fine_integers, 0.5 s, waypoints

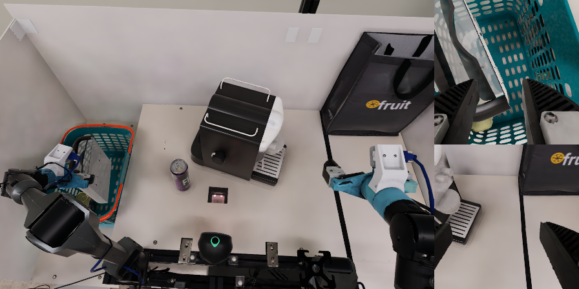R 206 -291 493, 79 -2 -62, 1 -100 5, 93. L 250 490 242, 48 -15 -87, -26 -97 3, 43. Camera -93 28 1072, 51 2 -86, 5 -100 1
20583,-29103,49307,27870,487,13538,9300,25015,49003,24162,29216,-3747,7765,4278

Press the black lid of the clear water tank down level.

20601,-29132,49314,27857,490,13533,9300,25206,49209,23779,29485,-3919,8005,4154
